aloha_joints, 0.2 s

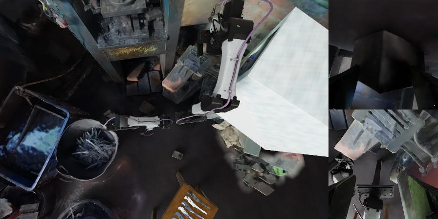R joints -12 86 109 -88 -6 -11, 273 -278 740, 44 1 -90, 0 -100 -2, 87. L joints -94 200 63 52 -33 78, 110 83 61, 53 -11 -84, -11 97 -20, 83. Camera -92 -2 1323, 18 -6 -98, -10 -99 4
[-1.633, 3.497, 1.100, 0.915, -0.568, 1.359, 0.96, -0.214, 1.503, 1.903, -1.529, -0.104, -0.184, 1.00]

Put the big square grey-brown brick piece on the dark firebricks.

[-1.650, 3.494, 1.091, 0.879, -0.605, 1.327, 0.92, -0.214, 1.503, 1.903, -1.529, -0.104, -0.184, 1.00]
